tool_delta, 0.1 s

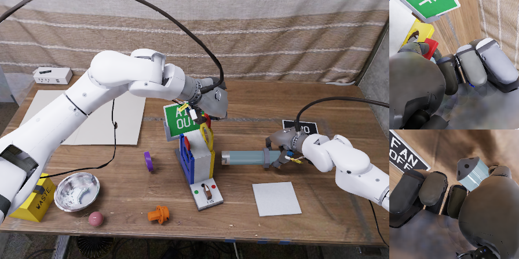R 282 786 571, -12 99 1, -5 1 -100, 46, tips -17 -139 238, -16 -193 238, 4 -138 136, 28 -137 128, 36 -151 114. L 45 571 543, -17 86 47, 92 -2 38, 5, tips -48 160 216, -47 171 216, -24 140 124, -1 144 121, 16 150 113. Camera 824, 1 75 66, 100 -1 0

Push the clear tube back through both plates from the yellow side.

R500500500500500500454i500500500 L484498522500499500495t500499500i500500500l500500500
